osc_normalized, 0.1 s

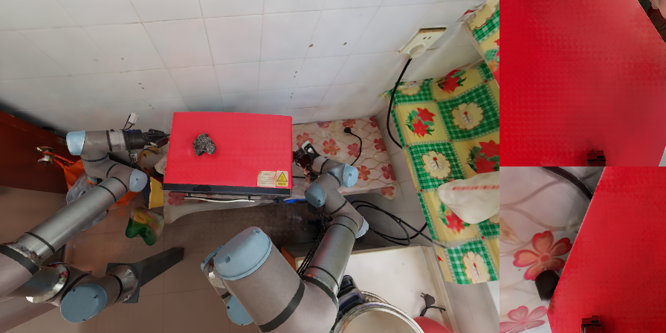R 599 -468 129, 51 57 -65, -34 82 46, 0. L 617 26 245, 32 -81 -50, 66 56 -49, 0. Camera 303 -291 976, 26 0 -97, 2 -100 1

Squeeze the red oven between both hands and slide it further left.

[0.000, 0.007, -0.003, 0.000, 0.000, 0.000, 0.99, 0.000, 0.011, -0.003, 0.000, 0.000, 0.000, 1.00]
